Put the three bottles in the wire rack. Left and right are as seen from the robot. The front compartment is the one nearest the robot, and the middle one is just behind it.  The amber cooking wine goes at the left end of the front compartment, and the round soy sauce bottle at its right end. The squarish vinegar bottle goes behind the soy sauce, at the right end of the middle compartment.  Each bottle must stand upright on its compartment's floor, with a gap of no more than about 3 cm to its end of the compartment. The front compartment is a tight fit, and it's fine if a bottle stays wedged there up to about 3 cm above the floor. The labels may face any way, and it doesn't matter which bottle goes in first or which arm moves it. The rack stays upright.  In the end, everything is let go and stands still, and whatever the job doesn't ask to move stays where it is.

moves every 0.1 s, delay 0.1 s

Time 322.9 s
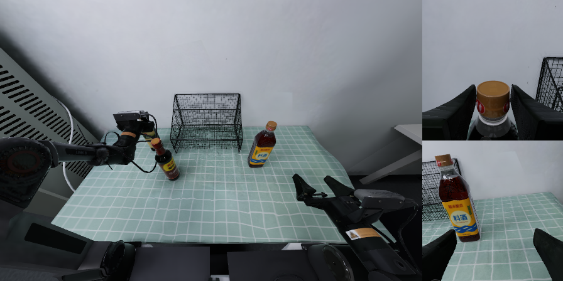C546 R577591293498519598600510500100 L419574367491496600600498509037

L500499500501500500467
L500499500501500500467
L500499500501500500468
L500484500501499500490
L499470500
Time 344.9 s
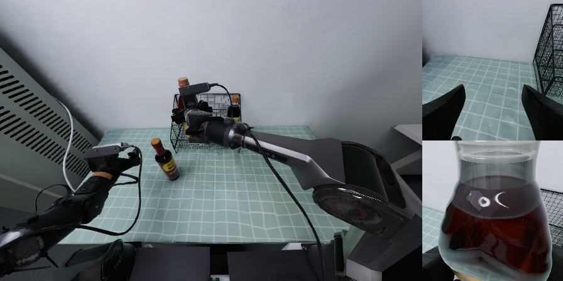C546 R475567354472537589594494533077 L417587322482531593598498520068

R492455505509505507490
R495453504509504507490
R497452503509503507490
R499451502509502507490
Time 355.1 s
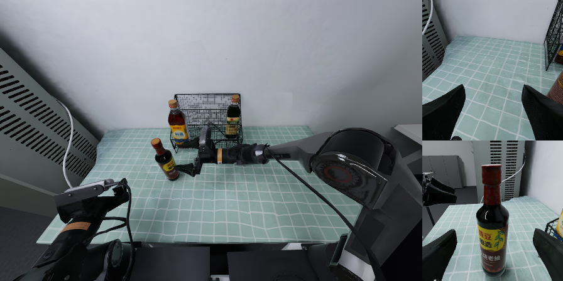C546 R468592317401510508508499600099 L417592292470538588595501531068

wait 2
R486504500
R471507500
R463508500
R470506498
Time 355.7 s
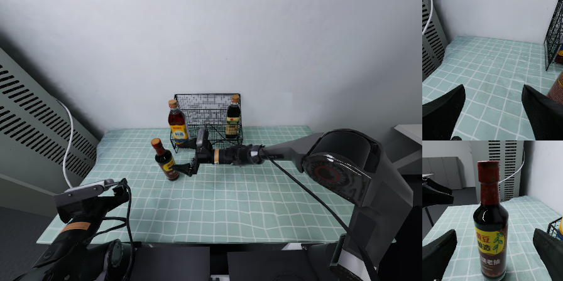C546 R463594317401509508508501600099 L417592292470538588595501531068

R475505500
R477504502
R478504503
R481504502
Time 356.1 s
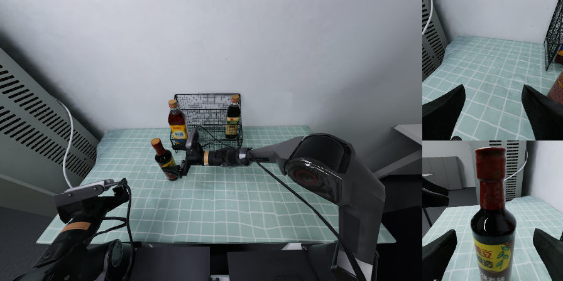C546 R455596318401509508508501600099 L417592292470538588595501531068

R483503500
R486501500
R487501500
R488500500
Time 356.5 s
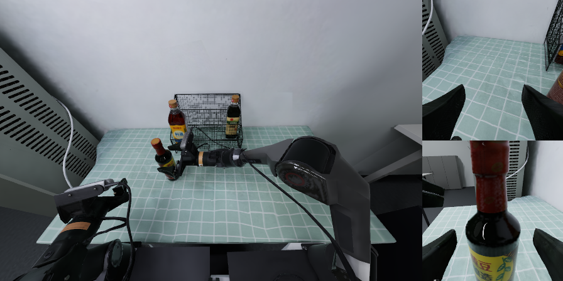C546 R450598318401509508508501600099 L417592292470538588595501531068

R488501500
R489501500
R492500500
R495499499
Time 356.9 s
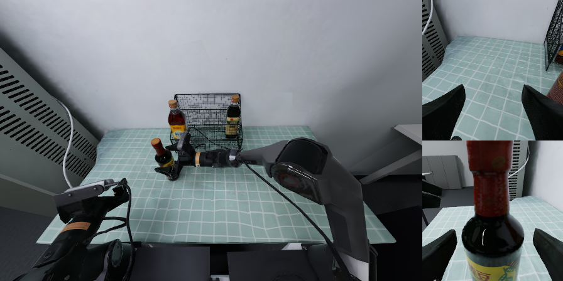C546 R448598318401509508508501600099 L417592292470538588595501531068

R496498499
R496498499
R496498499
R496498499
R497499499
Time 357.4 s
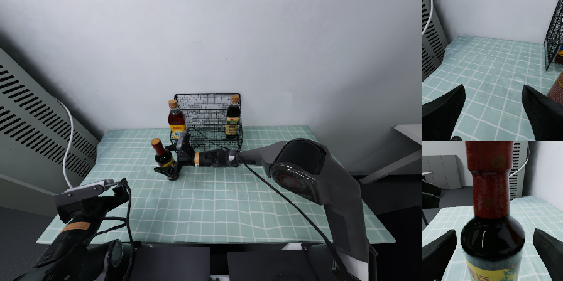C546 R447598318401510508509500600099 L417592292470538588595501531068

hold
hold
hold
hold
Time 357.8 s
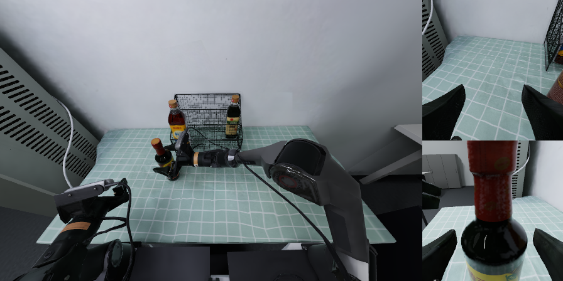C546 R446598318401510509509500600099 L417592292470538588595501531068

R500500500500500500460
R500500500500500500460
R500500500500500500460
R500500500500500500460
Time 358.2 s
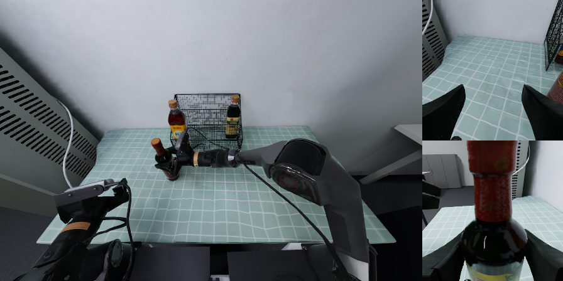C546 R446598318401510508508500600063 L417592292470538588595501531068

R501500501500500500460
R501500501500500500460
R501500501500500500460
R501488501500504500490
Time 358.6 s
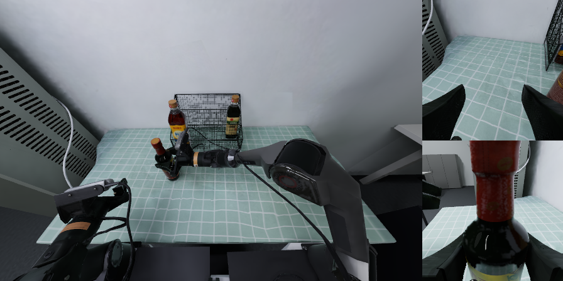C546 R446598318401510508508500600060 L417592292470538588595501531068

R501477501500509500490
R510462506500515500490
R519445510501518502490
R531433516503519504490
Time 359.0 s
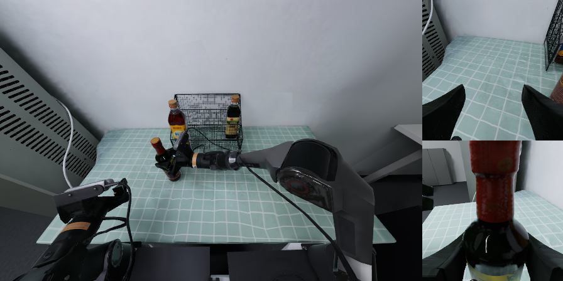C546 R448598318403517519519502598060 L417592292470538588595501531068

R539421522505518508490
R527422517507511512490
R511424509509505515490
R515416510510505516490
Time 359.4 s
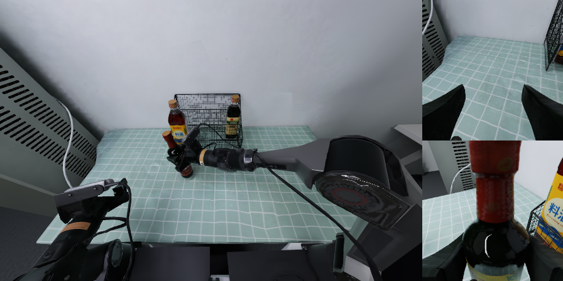C546 R460595324411528537539502592060 L417592292470538588595501531068

R511422505510503516490
R505428501510501516490
R516420508511505516490
R514424506510504515490
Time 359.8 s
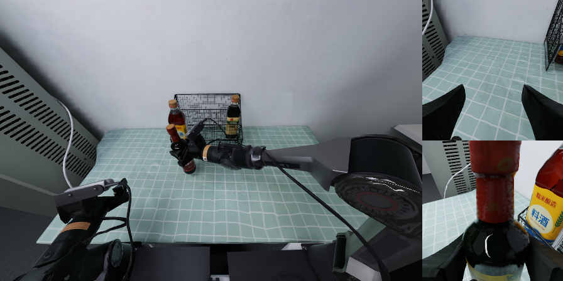C546 R464590326413528541544502590060 L417592292470538588595501531068

R509428505511502515490
R518420511511505515490
R514424507511504515490
R509428504511502515490
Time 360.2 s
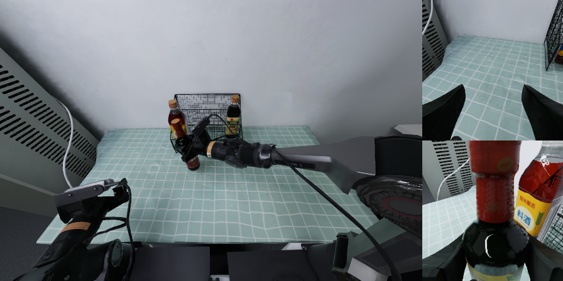C546 R469586329417528547550501587060 L417592292470538588595501531068

R519420509512505515490
R515425506512504515490
R510429504512502514490
R514426507513504515490
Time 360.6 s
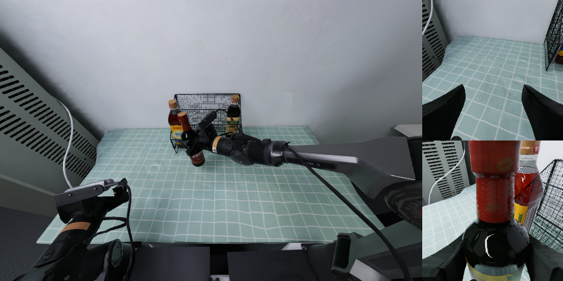C546 R475582332420528553555501583060 L417592292470538588595501531068

R522422509513506514490
R519424508513505514490
R511428505513502514490
R513427505513503514490
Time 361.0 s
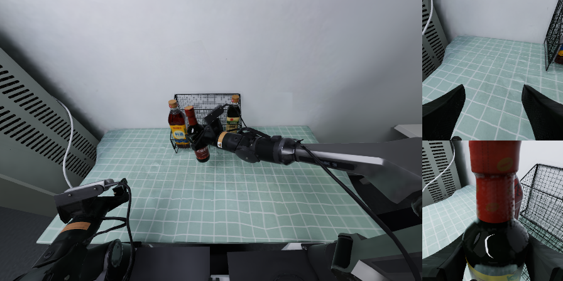C546 R481578335424528558561500579060 L417592292470538588595501531068

R522424509513505514490
R518426507514504514490
R524424511514506514490
R516429506514503513490
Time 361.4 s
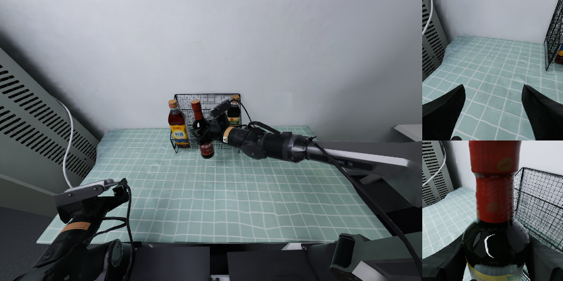C546 R486574338428528563566500575060 L417592292470538588595501531068

R520428507514505512490
R527428510515507512490
R521430508515505512490
R526430511515506512490
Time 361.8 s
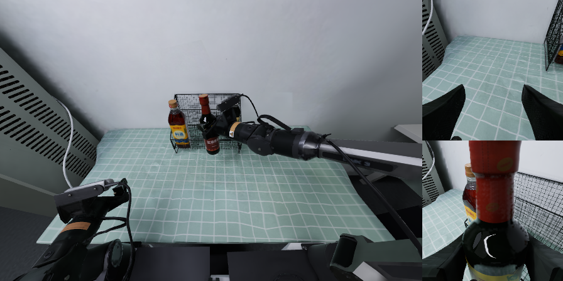C546 R493571341433529568571500570060 L417592292470538588595501531068

R529430512515507512490
R522432508516505512490
R526435510516506511490
R530438512516508511490
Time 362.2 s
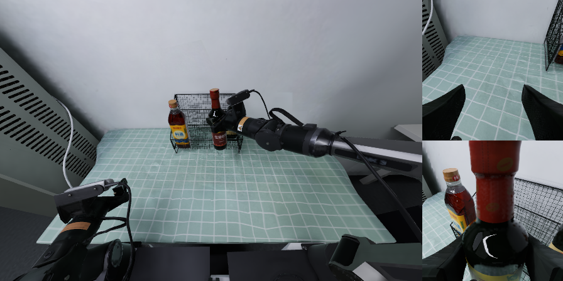C546 R502568345439529573577500564060 L417592292470538588595501531068

R533440514516509510490
R527440512517507510490
R523442510517506510490
R519443508518505510490
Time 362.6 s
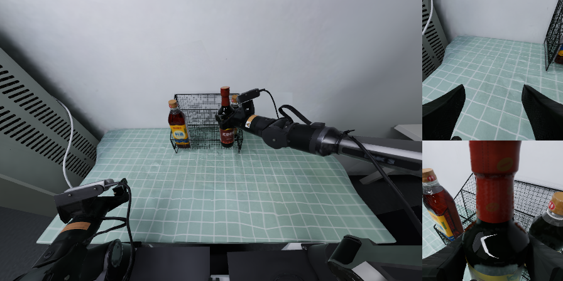C546 R511569350446530579582500557060 L417592292470538588595501531068

R517443507518504510490
R516442507519504509490
R515444508519504508490
R514446508519503507490
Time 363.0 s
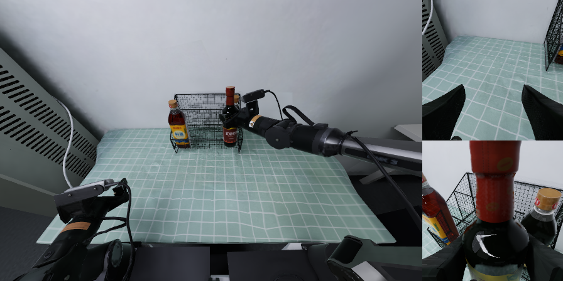C546 R514569351448528581585503553060 L417592292470538588595501531068

R514447508518503506490
R515449509518503505490
R516450509518504504490
R513451507518503504490
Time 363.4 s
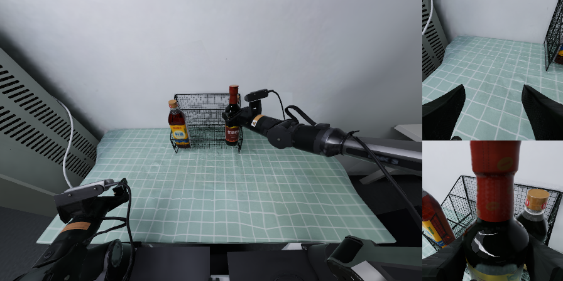C546 R518569353451527583586503550060 L417592292470538588595501531068

R506451504517501505490
R503450502516501506490
R503450502516501506490
R502451502516500506490
